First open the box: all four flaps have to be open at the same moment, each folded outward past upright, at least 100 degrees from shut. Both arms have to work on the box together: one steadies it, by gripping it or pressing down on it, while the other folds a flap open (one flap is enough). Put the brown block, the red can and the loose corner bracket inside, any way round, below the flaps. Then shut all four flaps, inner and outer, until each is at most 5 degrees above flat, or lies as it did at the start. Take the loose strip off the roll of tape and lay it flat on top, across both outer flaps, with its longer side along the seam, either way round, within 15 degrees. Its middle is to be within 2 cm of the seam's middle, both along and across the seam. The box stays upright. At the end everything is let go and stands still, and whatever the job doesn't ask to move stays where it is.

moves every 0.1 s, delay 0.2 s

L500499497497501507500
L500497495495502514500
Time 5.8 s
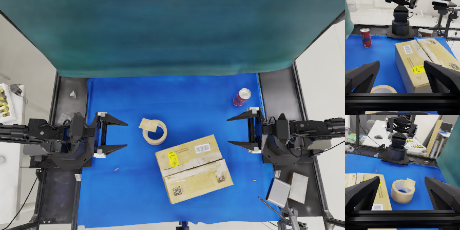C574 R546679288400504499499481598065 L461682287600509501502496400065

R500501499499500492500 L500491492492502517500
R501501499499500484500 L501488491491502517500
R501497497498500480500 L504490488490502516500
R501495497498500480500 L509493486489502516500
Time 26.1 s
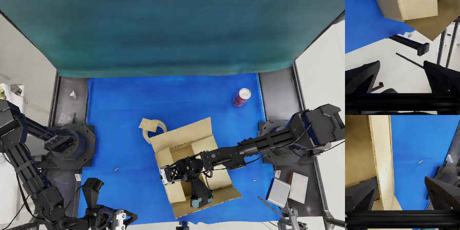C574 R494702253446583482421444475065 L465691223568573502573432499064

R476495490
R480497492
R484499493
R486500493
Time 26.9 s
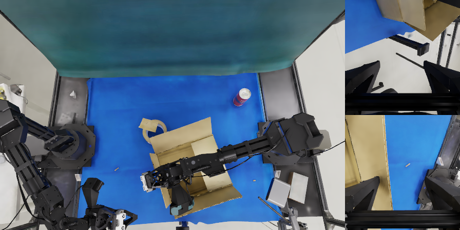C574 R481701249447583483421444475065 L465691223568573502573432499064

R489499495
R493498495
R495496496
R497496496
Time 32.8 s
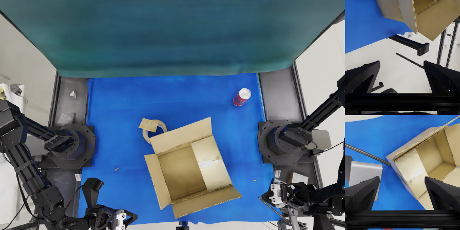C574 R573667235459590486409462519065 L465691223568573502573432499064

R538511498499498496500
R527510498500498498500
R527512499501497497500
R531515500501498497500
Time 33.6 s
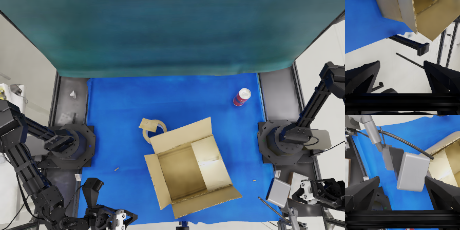C574 R596670235467591477406470519065 L465691223568573502573432499064

R535522500501496497500 L536492518501491504500
R525518499502496498500 L527496513501493503500
R524521499503497499500 L527497512500494502500
R525526500503499499500 L530498512500495501500
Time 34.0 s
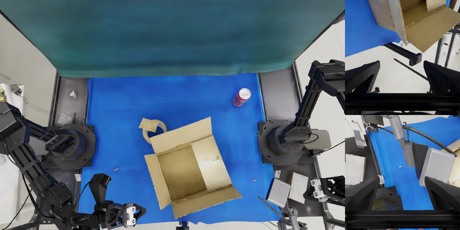C574 R607674236471592474405475516065 L473689228566575508575434505064

R532530500502498498500 L537497516499493501500
R522523500502498500500 L528498511499495501500
R520525500503499500500 L528500511499496500500
R521530500 L531501513499496500500
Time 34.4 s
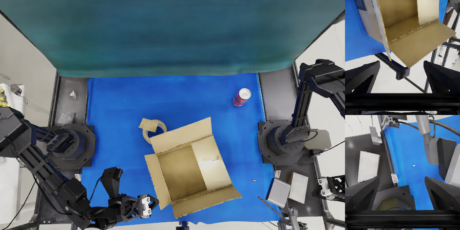C574 R617680236476593472403479515065 L483687234564576513575435511064

R526534500502500501500 L537501517499495500500
R519528499503499502500 L528501513499496500500
R516530500503500502500 L527504513499496499500
R515536500503503503500 L530507513499497499500
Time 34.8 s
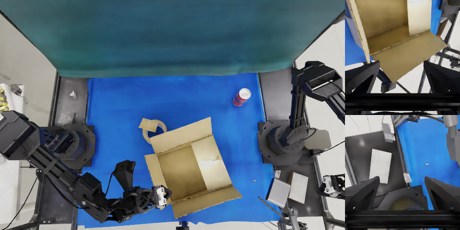C574 R626687237478593472403482516065 L493687240563576516574435517064

R519541501502503503500 L536509518499496500500
R513532501502501503500 L527506514500497500500
R510533502502501504500 L525511513500498500500
R510538503502503504500 L527516511500499500500
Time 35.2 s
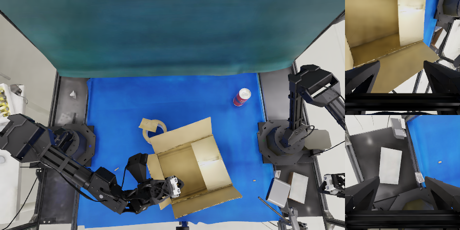C574 R633697238479594472403484520065 L503690247562576519573435522064

R513544504502503505500 L531520515500498501500
R508533503502501504500 L523514512
R504534504502502505500 L520517512
R503539505501503505500 L521522511499501501500
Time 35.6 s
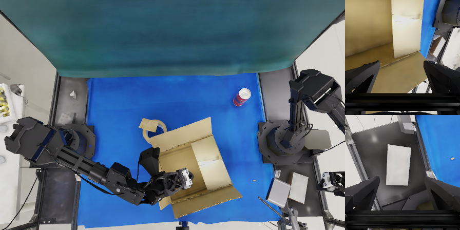C574 R638707239477593472405484525065 L511696252561577521573436525064

R504544506501502505500 L523527513
R502535505502500505500 L518520511
R498531505502500505500 L514517509500502500500
R496529505502500504500 L512516507
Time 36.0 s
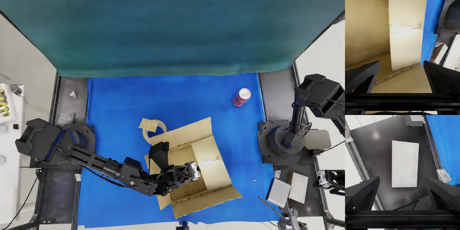C574 R641717240476593472406484530065 L517703257560577521573437525064

R495527505502500504500 L510517507
R494524505502500505500 L507517506
R494521505502499505500 L505516505501502501500
R494518505502498504500 L503513504
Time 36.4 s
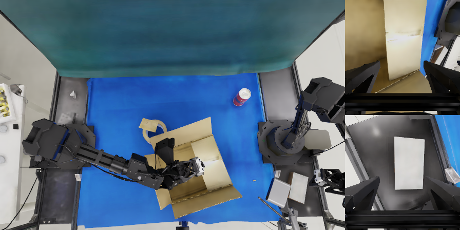C574 R642725241475593473407484532065 L522708261560577520573436526064

R494516505503499504500 L502512503
R493515505503499505500 L502511503
R493515505502499505500 L503510503500502501500
R493515504502499504500 L503510504
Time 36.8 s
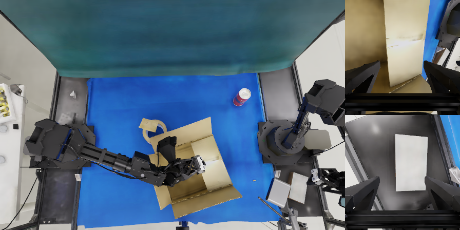C574 R642729241475593473407484532065 L523711262561577520573436525064

R493513504502499504500 L502509503
R492511504503499505500 L500507501
R492508504503499505500 L499505499
R492508504502499505500 L499505498
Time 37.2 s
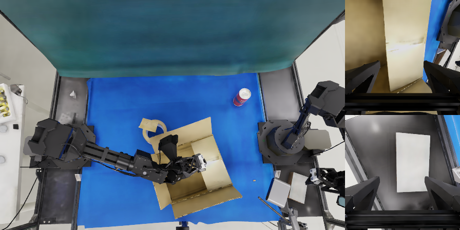C574 R642731242475593473407485533065 L524713264561577519573436525064

R492507504502499504500 L499504498
R492507504502499504500 L499504498
R494505503502499503500 L499503498
R496503502 L499503499
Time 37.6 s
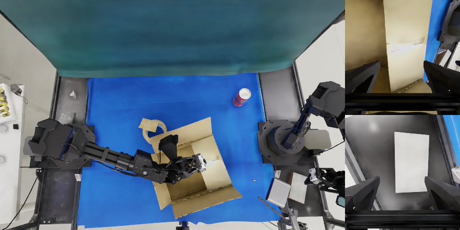C574 R642732242474593473407483532065 L524714264560577519573437524064

R497502501
hold
hold
hold
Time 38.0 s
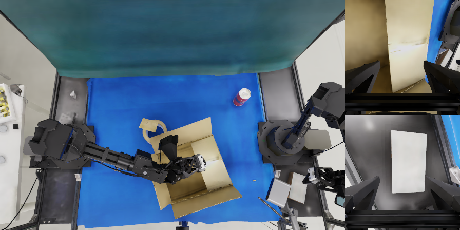C574 R641733243472592474407481532065 L524715264560578519574437524064

hold
R499503500
R498505500
R498506499
R497507499
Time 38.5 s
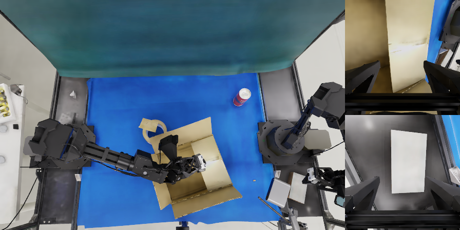C574 R641734243472592474407480531065 L524715264560578519574437524064

R496508499
R496507500
R497507499
R497507499
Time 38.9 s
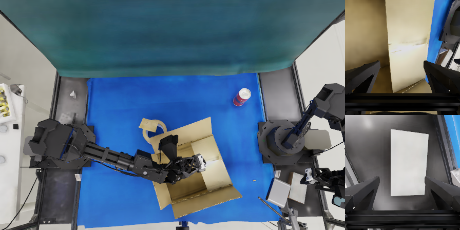C574 R640737243472592474407480530065 L524715264560578519574437524064

R496507499
R496507500
R497508500
R497507500
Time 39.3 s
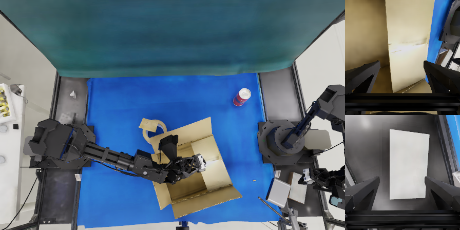C574 R639739242472592474407480530065 L524715264560578519574437524064

R496506500500502500500
R494506501
R494505501
R494504502
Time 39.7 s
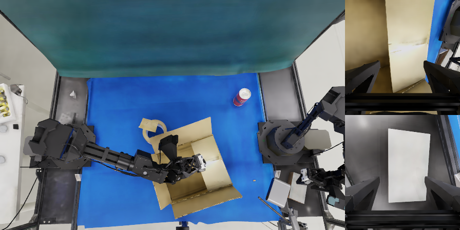C574 R638741242472592474407480530065 L524715264560578519574437524064

R492504502
R493503502
R493504502
R493504503
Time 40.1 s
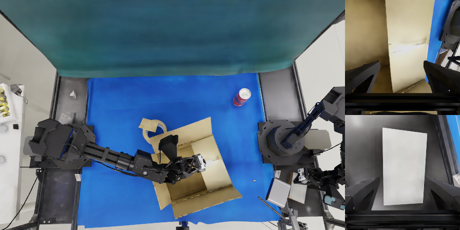C574 R636743243471592474407480530065 L524715264560578519574437524064

R493503502
R495505501
R497506500
R498507501
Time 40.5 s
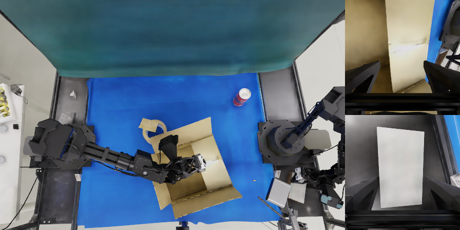C574 R634744244471592474407479530065 L524715264560578519574437524064

R499504501
R498502501
hold
hold
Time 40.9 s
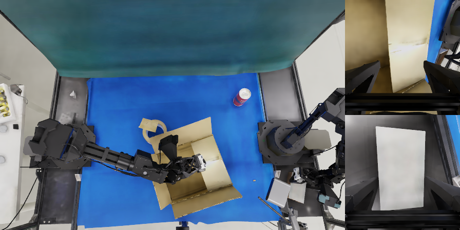C574 R634746244472592474407480530065 L524715264560578519574437524064

hold
hold
hold
hold
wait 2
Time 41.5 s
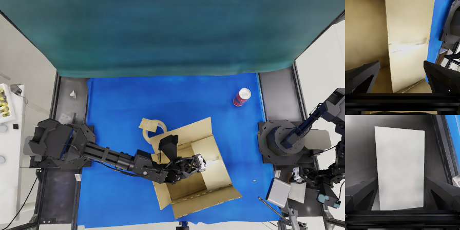C574 R634746244472592474407480531065 L524715264560578519574437524064

hold
R500500500500501500460 L509511502
R500500500500501500460 L517524504
R500500500500500500460 L524529508
R500500500500500500460 L528527511
R500493500500500500460 L527519510
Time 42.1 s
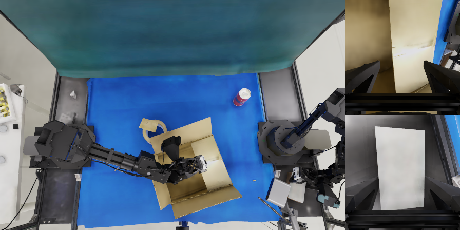C574 R634746244472592474407480532063 L526721264559578519575438522064

R501486500 L525509509
R501473499 L517500505
R503462496 L510495503
R504467495 L505494502
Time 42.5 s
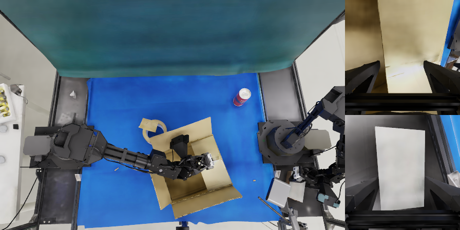C574 R633744245470592476408479532063 L534729267559578519575438523064

R505466496 L503489502
R504461496 L502483503
R504466496 L503482503
R505479495 L503476502
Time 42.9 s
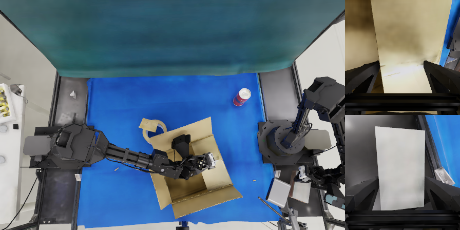C574 R632733245470592476408479532063 L535729267559579519575438523064

R505490495 L503471502
R505493495 L504459502499499496500
R505494495 L505447502499500495500
R505494495 L510439503500500492500
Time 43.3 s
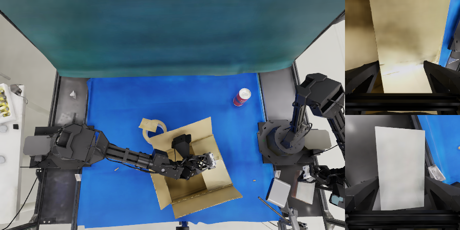C574 R632728245470592476408479533063 L535728267557580519577440522064

R505494495 L513436504500499490500
R504495496 L511450504500499491500
R503497497 L516452506501499489500
R501499499 L523451508502500486500
